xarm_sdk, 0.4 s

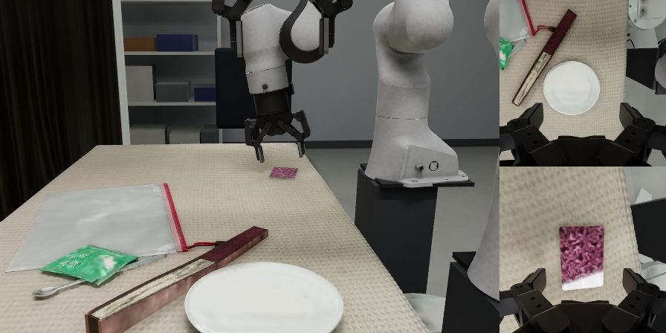R 267 -262 44, -19 2 -98, -95 23 19, 85. L 324 250 294, -4 0 -100, -100 2 4, 85. Camera 378 773 304, -4 -96 -26, -100 4 0
right.set_servo_cartesian([267.4, -262.2, 43.7, 169.1, -1.4, -103.2])
right.set_gripper_position(850)
left.set_servo_cartesian([323.8, 250.1, 293.7, 177.9, 0.2, -91.1])
left.set_gripper_position(849)

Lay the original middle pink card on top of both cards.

right.set_servo_cartesian([280.3, -264.6, 112.6, 169.4, -1.4, -103.1])
